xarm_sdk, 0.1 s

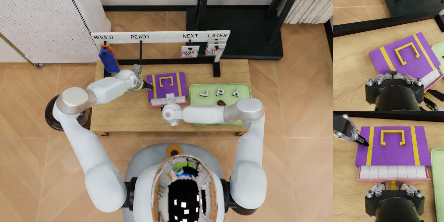R 474 31 248, 42 5 -91, 11 -99 -1, 33. L 586 123 271, 24 -37 -90, -35 -89 28, 0. Camera 32 32 1584, 29 1 -96, 0 -100 -1
right.set_servo_cartesian([473.9, 30.7, 247.7, -179.4, -24.9, 6.0])
right.set_gripper_position(277)
left.set_servo_cartesian([585.7, 123.4, 270.6, 162.8, -20.5, -15.4])
left.set_gripper_position(0)

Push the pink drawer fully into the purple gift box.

right.set_servo_cartesian([492.6, 29.4, 249.1, -179.6, -25.3, 5.5])
right.set_gripper_position(271)
left.set_servo_cartesian([580.3, 128.2, 262.7, 163.8, -19.7, -16.1])
